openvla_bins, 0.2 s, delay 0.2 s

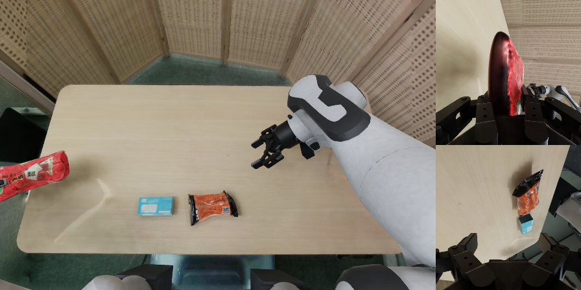R 116 33 751, -68 49 55, -11 67 -74, 85. L -677 130 745, 85 -37 38, 19 -47 -86, 29. Camera 903, 0 -36 -93

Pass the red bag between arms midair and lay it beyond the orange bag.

124 128 129 114 126 141 255 151 124 128 128 130 129 1
